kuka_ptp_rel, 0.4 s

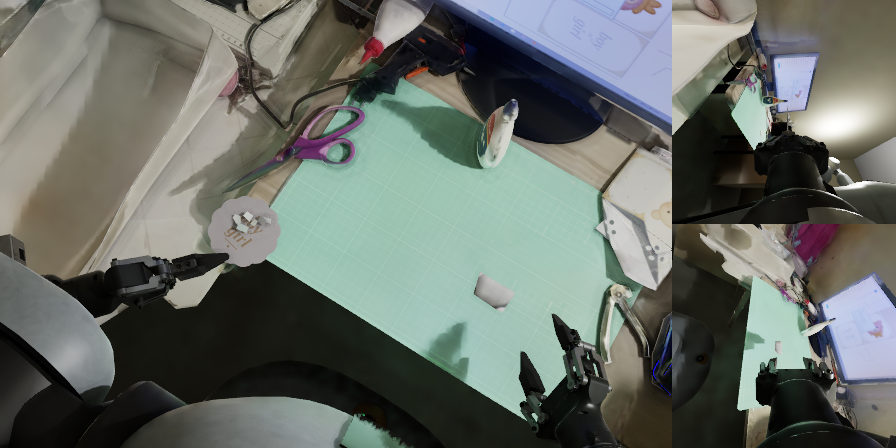R joints 26 47 -137 135 35 -21 54, 288 -102 99, 58 48 -65, 77 -6 64, 59. L joints 88 -10 47 -99 -136 -19 83, 174 244 144, 75 -66 0, 0 0 100, 1. Camera 84 40 1016, 21 13 -97, 53 -85 0

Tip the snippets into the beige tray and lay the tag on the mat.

R: PTP_REL {A1 8.46, A2 -2.85, A3 -7.98, A4 3.59, A5 -3.34, A6 2.17, A7 -1.69}
R: GRIP(59.7)
L: PTP_REL {A1 34.07, A2 0.51, A3 -37.62, A4 6.34, A5 -4.76, A6 9.79, A7 4.00}
L: GRIP(0.0)
